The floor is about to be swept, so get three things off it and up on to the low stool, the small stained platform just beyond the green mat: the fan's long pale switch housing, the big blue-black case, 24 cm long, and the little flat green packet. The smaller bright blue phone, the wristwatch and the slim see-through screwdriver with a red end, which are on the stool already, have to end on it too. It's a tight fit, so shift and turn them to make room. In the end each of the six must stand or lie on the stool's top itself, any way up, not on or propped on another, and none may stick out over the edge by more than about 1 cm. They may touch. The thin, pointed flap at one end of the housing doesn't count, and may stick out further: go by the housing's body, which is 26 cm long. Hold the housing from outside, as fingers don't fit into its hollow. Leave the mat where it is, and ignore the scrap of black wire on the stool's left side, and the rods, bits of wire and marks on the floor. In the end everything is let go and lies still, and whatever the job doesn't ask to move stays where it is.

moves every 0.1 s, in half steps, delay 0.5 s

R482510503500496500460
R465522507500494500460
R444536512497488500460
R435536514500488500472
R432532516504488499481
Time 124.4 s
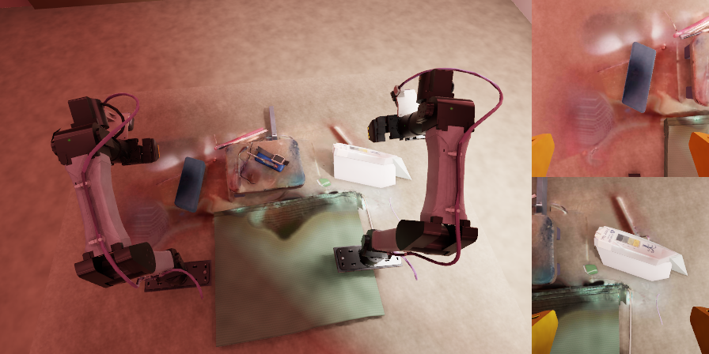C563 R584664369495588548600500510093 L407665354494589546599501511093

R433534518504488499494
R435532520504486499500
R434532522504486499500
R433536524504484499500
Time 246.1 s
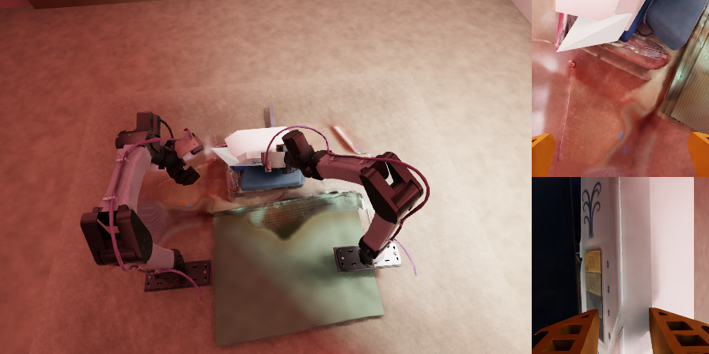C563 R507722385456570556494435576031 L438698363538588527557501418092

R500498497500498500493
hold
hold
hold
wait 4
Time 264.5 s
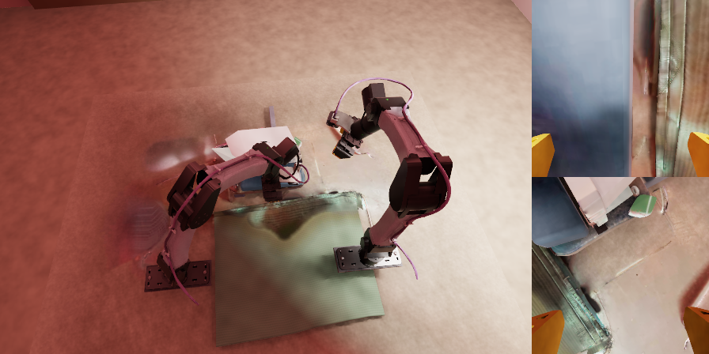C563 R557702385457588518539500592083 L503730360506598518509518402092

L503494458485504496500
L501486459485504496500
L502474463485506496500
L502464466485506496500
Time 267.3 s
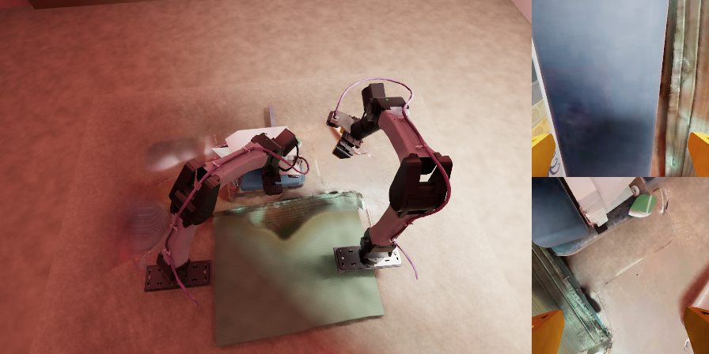C563 R557702385457588518539500592083 L503726365507598517509516402092

hold
L502500493
L504502485
L504508479
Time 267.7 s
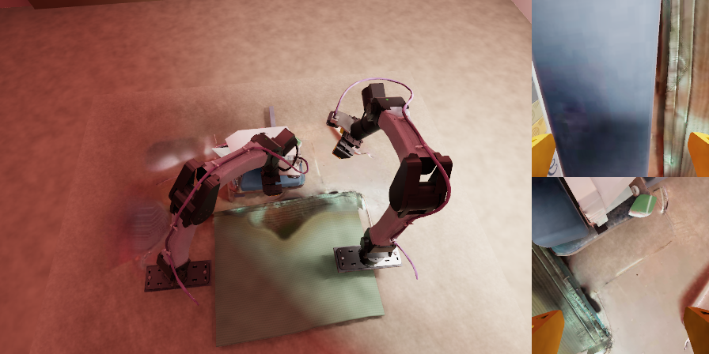C563 R557702385457588518539500592083 L503727364507599515508514401092

L502514476
L502518476
L504516482
L506510488
L506514488
L506518488
L506520488
L506524488
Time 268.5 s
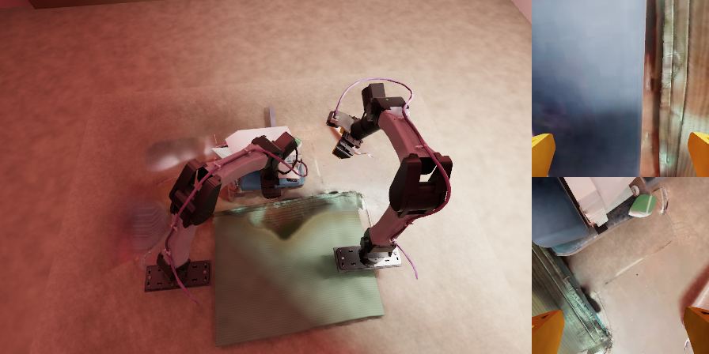C563 R557702385457588518539500592083 L502729362505599514508513401092

L506524488
L506522488
L506522488
L506522488
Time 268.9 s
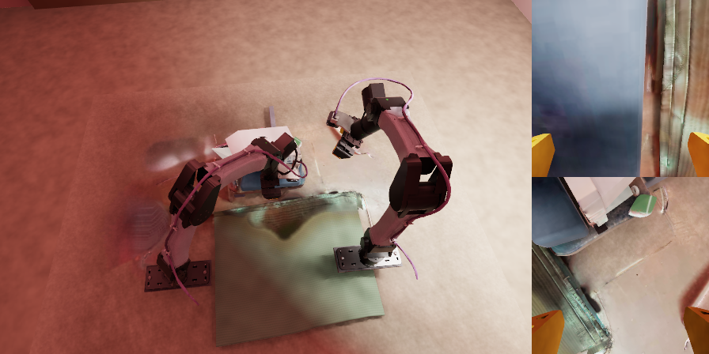C563 R557702385457588518539500592083 L502730362506599514508514401092

L506522488
L506522488
L506522488
L506522488
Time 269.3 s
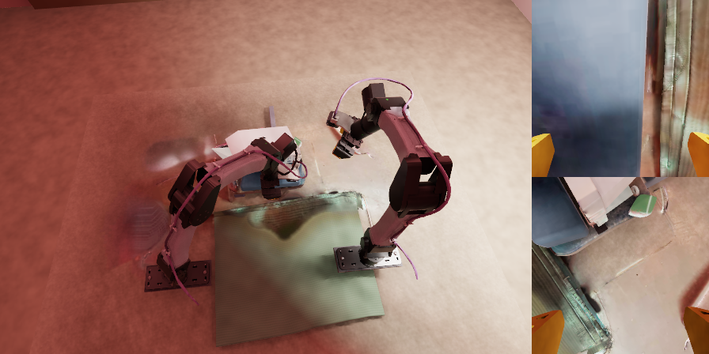C563 R557702385457588518539500592083 L502730362506599515508514401092

L506522485
L507522482
L507522477
L507522472
L507522467
L507522460
L508522454
L507520450494502499500
L508520451492502499500
L509520448490502500500
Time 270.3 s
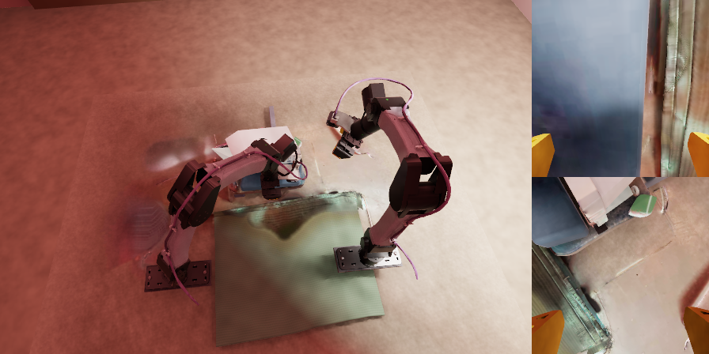C563 R557702385457588518539500592083 L502730362506598517509517402092

L508520444487504500500
L506520445487504500500
L505520444487504500500
L505520444487504500500
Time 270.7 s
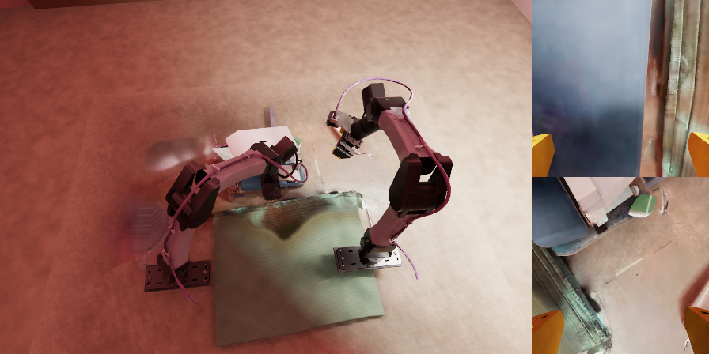C563 R557702385457588518539500592083 L502730362507598521510520403092

L505520446487504500500
L503520448487504500500
L501520449486504501500
L503520450486502501500
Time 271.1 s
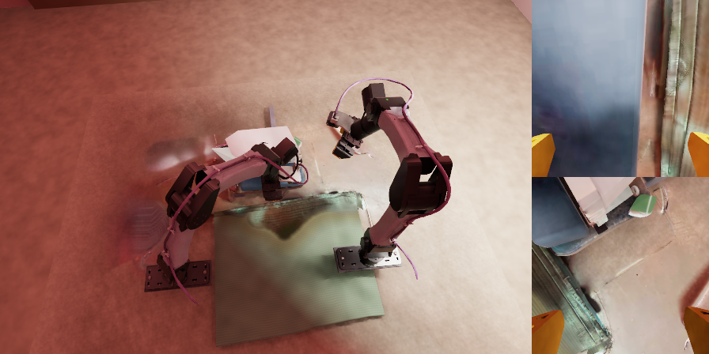C563 R557702385457588518539500592083 L503730362507597521510521403092

L503520450486502501500
L501518454487502502500
L497520457487504502500
L497520457487504502500
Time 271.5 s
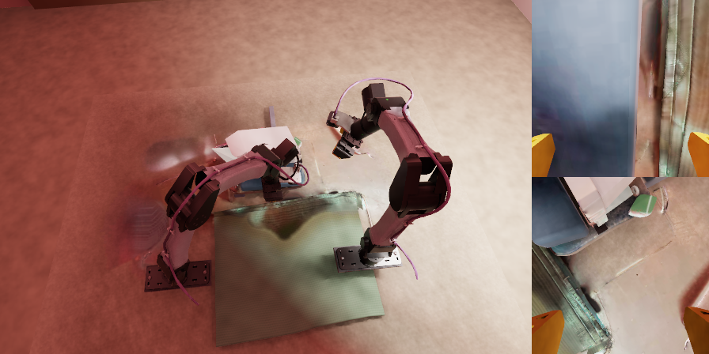C563 R557702385457588518539500592083 L503730361507597522510521403092

L496520458487504502500
L497518460487504502500
L497518460487504502500
L495514471487502502500
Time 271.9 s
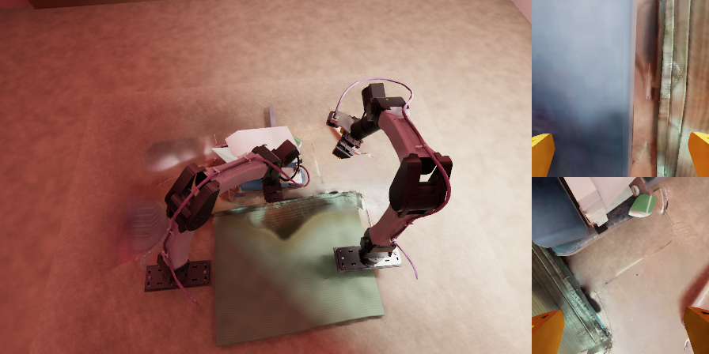C563 R557702385457588518539500592083 L504730360508597522510521403092

L495508481487504502500
L494500489487504502500
L494490495487504502500
L492486503495502504500
L492486513505500504500
L492490526519500505500
L493488538529498505500
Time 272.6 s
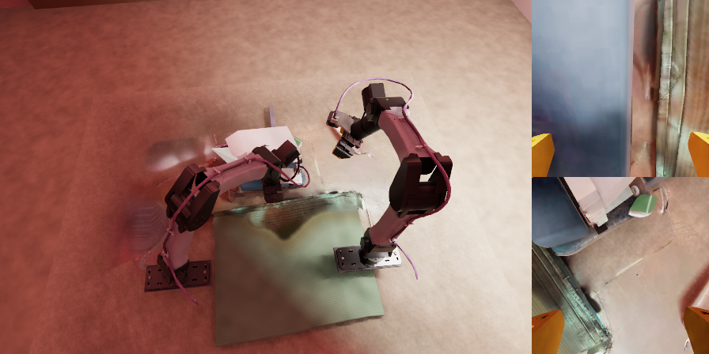C563 R557702385457588518539500592083 L504730359508598521510520402092

L491492544536498505500
L489494548539498505500
L493488548540498503500
L494490552537498502500
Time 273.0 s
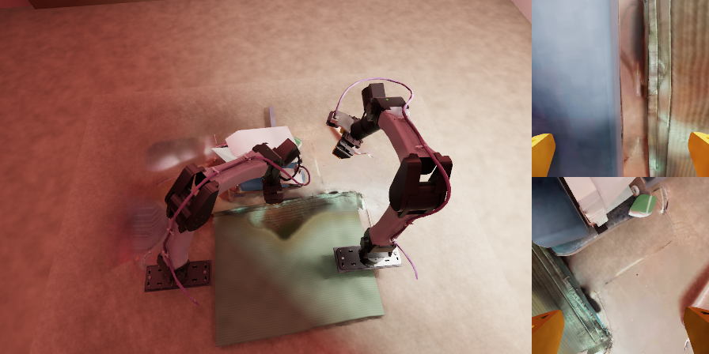C563 R557702385457588518539500592083 L504729358508598516508516402092

L495490554536496501500
L498492554534496499500
L497494552532496499500
L496496548527496499500
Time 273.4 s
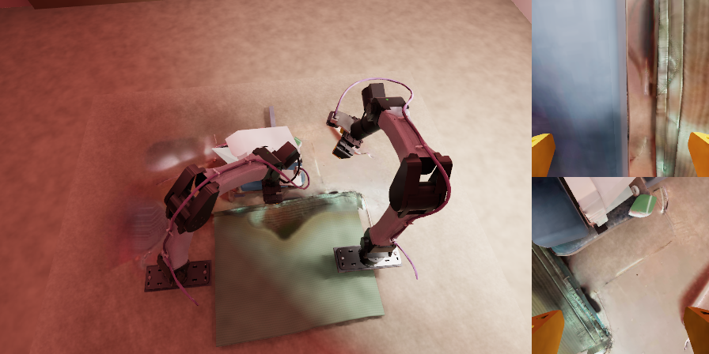C563 R557702385457588518539500592083 L503730359505597524507524403092

L495494544522496499500
L495492536520496500500
L493492533517496500500
L489494531516494501500
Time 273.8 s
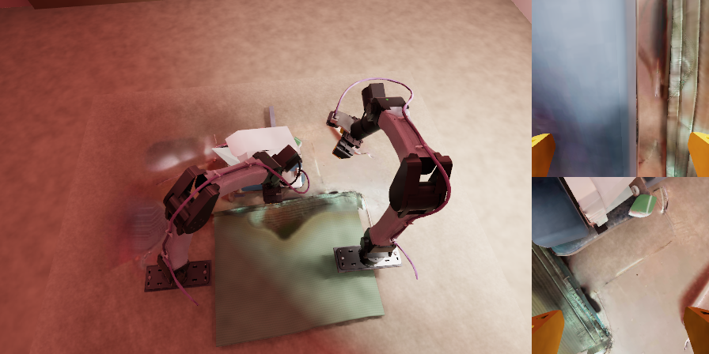C563 R557702385457588518539500592083 L503731361505595532506531405092

L487494530514494502500
L489492526514494502500
L493492520511496502500
L497494510506498501500
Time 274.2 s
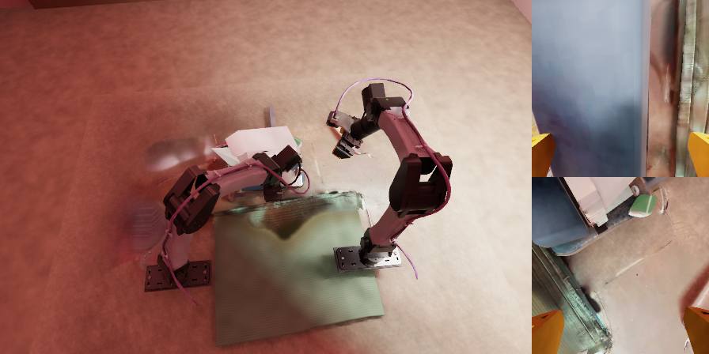C563 R557702385457588518539500592083 L504731363507594535506534406092

L501494504
L501494502
L502496499
L503496500
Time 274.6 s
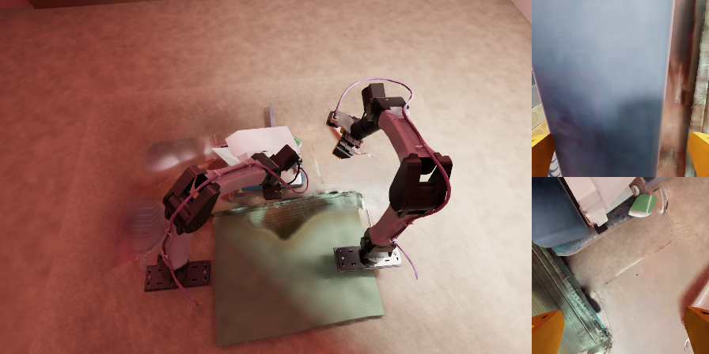C563 R557702385457588518539500592083 L503731366505592540508539408092

L502496499
L502496499
L502496499
L502496499
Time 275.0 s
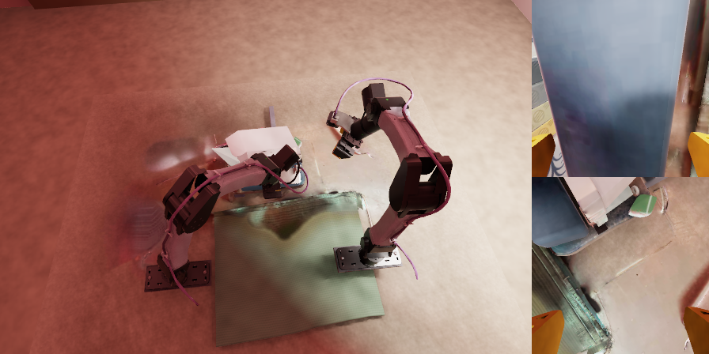C563 R557702385457588518539500592083 L502731367504591541508540409092

L502496499
L503496500
L502496499
L502496499
L502496499
L500496500
L502496499
L502496499
hold
L501498504
L500502507
L502506509
L502512506
L505516504
L507520502
L507522500
L508526497
L507528492
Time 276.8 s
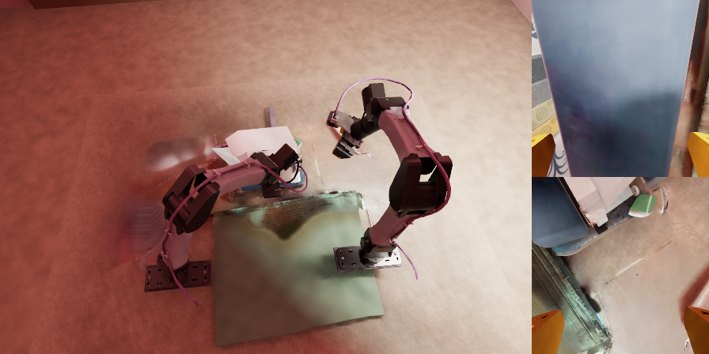C563 R557702385457588518539500592083 L502731368504591541508540409092

L508530487
L506532478
L502532473
L503528475
L506522475
L507522470
L506522468
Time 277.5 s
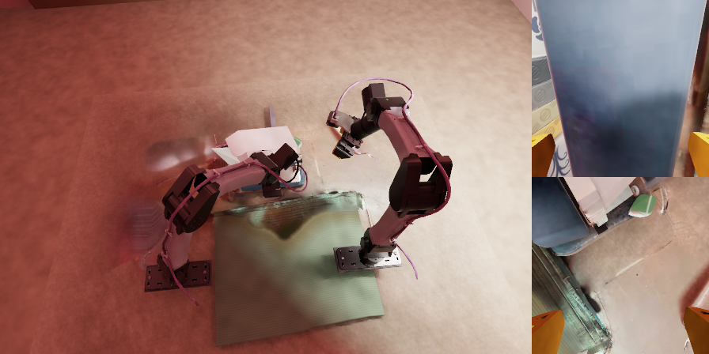C563 R557702385457588518539500592083 L502731368505591541509541409092

L506522465
L503522465
L501522469
L501522472
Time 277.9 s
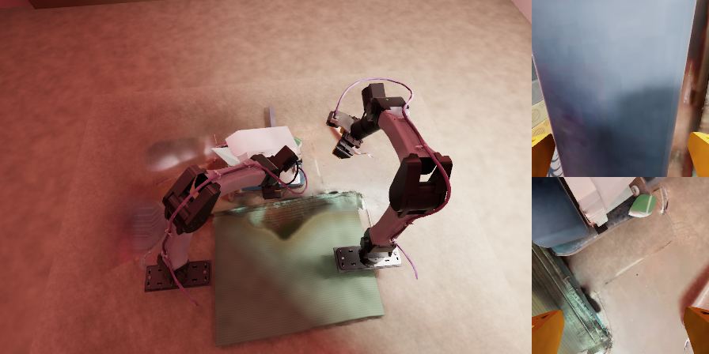C563 R557702385457588518539500592083 L502732367504591542509541409092

L499522476
L499522478
L499522478
L499522478
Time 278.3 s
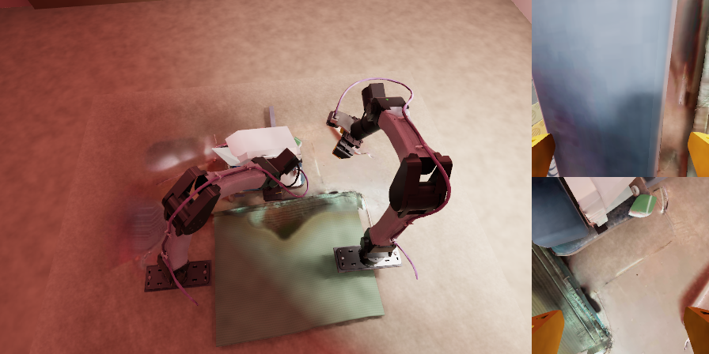C563 R557702385457588518539500592083 L503732365505591542508542410092

L499520478
L495518481
L495518484494502502500
L496516485494502502500
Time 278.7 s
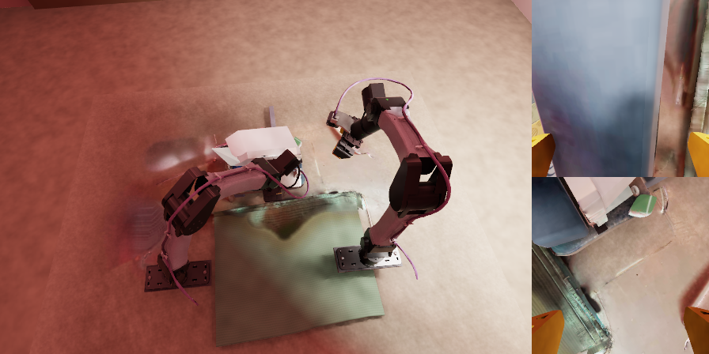C563 R557702385457588518539500592083 L503732364505590543508542410092

L498514487494502502500
L498512487492502503500
L496512488494502505500
L496512488494502505500
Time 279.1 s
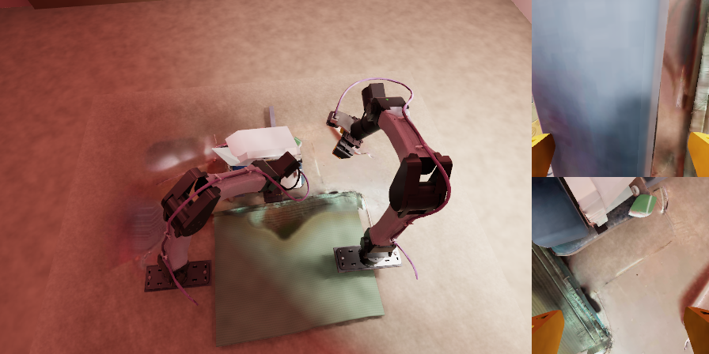C563 R557702385457588518539500592083 L503733364505589545510544411092

L496512488494502505500
L496510491495502504500
L496510491495502504500
L496510491495502504500
L496516491495502504500
L497522492495502504500
L497530490495502504500
L496536488
L496542485
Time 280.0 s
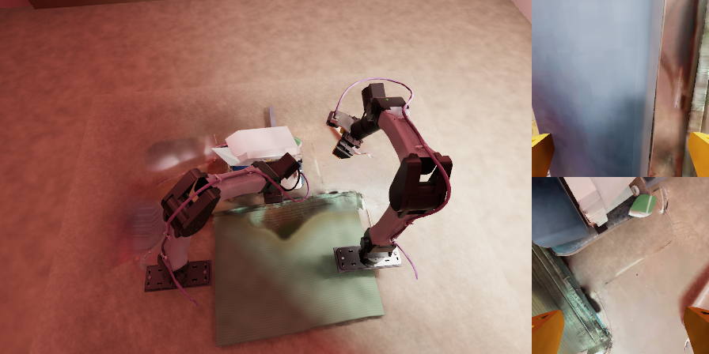C563 R557702385457588518539500592083 L504733363505589544509544411092

L497546482494502502500
L498544481491502502500
L497546477488502501500
L498548471488502501500
L499550466487502502500
L498550461486502501500
L498548461484504502500
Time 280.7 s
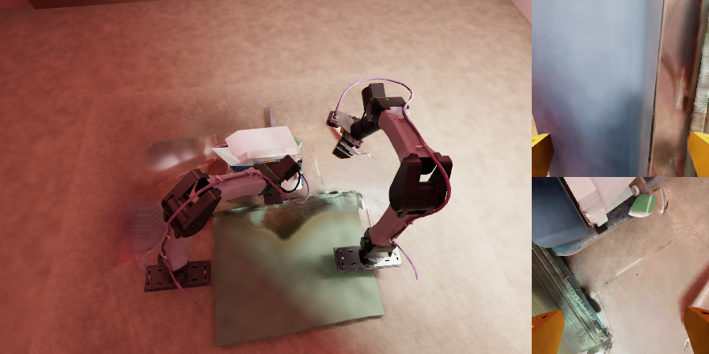C563 R557702385457588518539500592083 L504734364505588547509547412092

L498548461482504503500
L498548461481506505500
L498548461480506503500
L495548461480506503500
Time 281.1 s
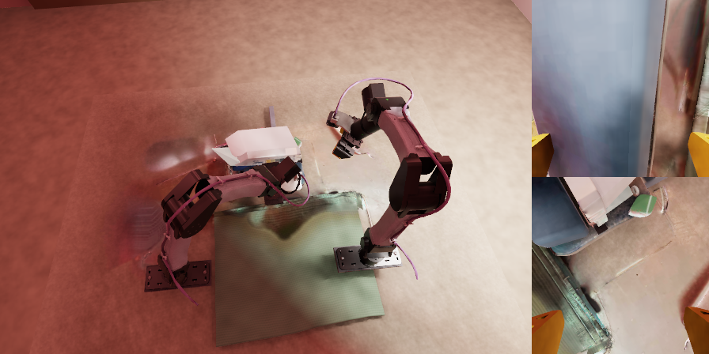C563 R557702385457588518539500592083 L504734364505587550511549414092

L497548460481506505500
L498548461481506505500
L497548462479506506500
L497552457479506506500
L498556454479506506500
L499558448479506506500
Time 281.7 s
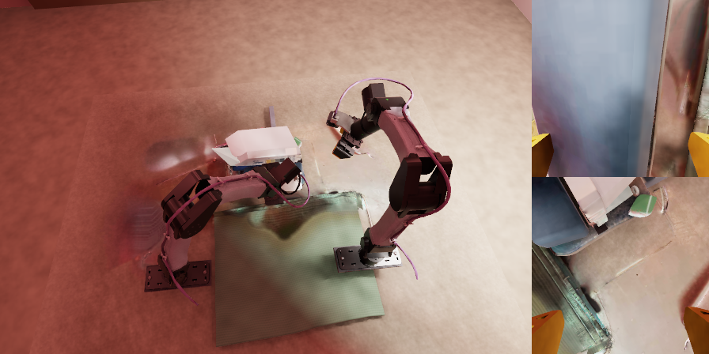C563 R557702385457588518539500592083 L504734364505586551512550414092

L498562444478506504500
L498562441478508504500
L497564437476508505500
L498564434474510505500
L496564432472510506500
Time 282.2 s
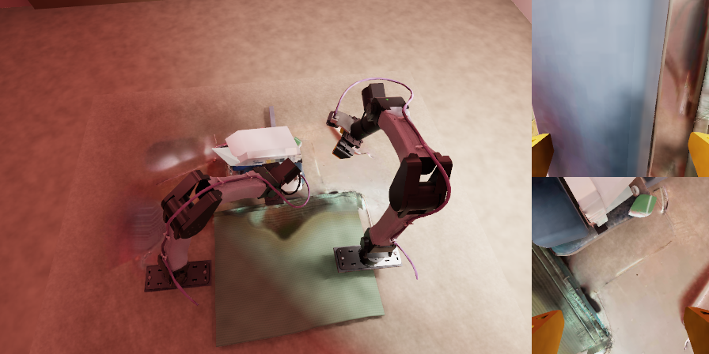C563 R557702385457588518539500592083 L504734364505586552512551415092

L495564434470510507500
L494564436470510507500
L494564436469510509500
L493564438469510509500
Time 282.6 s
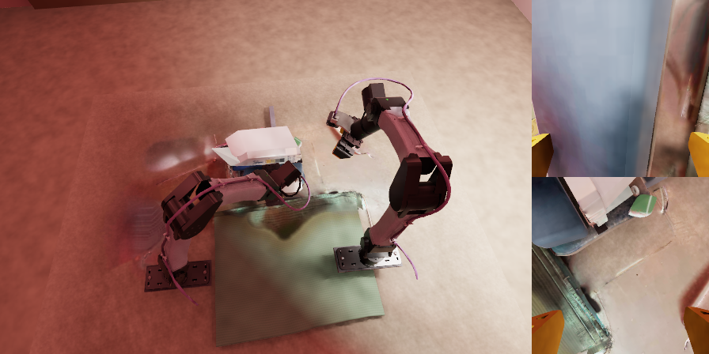C563 R557702385457588518539500592083 L504735364505584554513553417093

L494564439469510509500
L493564438469510509500
L494564439469510509500
L494564439469510509500
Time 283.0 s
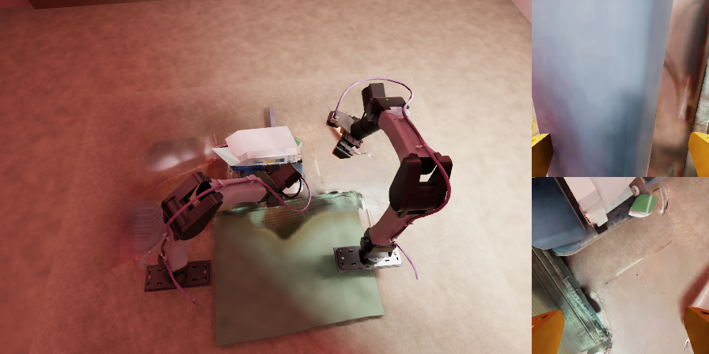C563 R557702385457588518539500592083 L505735363505583555514554417093

L492564436469510509500
L492564433469510509500
L491564429469512509500
L492564426469512509500
L490564424469510509500
L490564427469510509500
L488564428469510509500
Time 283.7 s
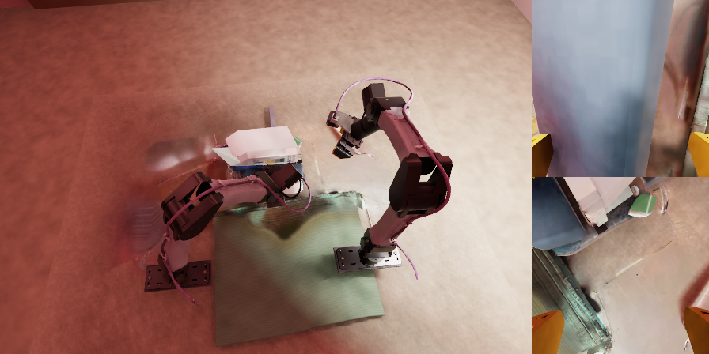C563 R557702385457588518539500592083 L505735363506583555514554417093

L487564430469510509500
L485564431469508509500
L486564432467508510500
L486564435467508510500
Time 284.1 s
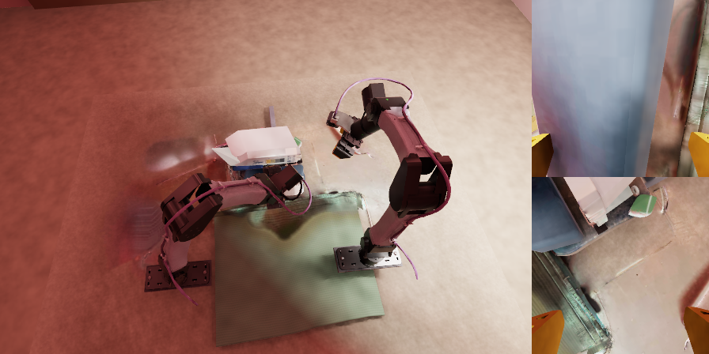C563 R557702385457588518539500592083 L505734361506583555514554417093

L484564436468508511500
L486564438468508511500
L484564439468508511500
L484562439468508511500
